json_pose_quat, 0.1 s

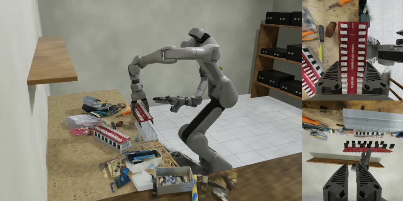R 285 -115 213, 99 -2 16, 3 100 -7, 34. L 434 -31 164, -15 -2 -99, -99 4 15, 105. Camera 980 1686 915, -32 -88 -34, -94 34 0
{"right": {"position": [0.285, -0.115, 0.213], "rotation": [0.761, -0.016, 0.648, -0.036], "gripper": 0.034}, "left": {"position": [0.434, -0.031, 0.164], "rotation": [0.058, 0.690, -0.720, -0.045], "gripper": 0.105}}

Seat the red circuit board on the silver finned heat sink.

{"right": {"position": [0.274, -0.120, 0.207], "rotation": [0.758, -0.020, 0.651, -0.033]}, "left": {"position": [0.429, -0.028, 0.150], "rotation": [0.059, 0.690, -0.720, -0.048], "gripper": 0.066}}
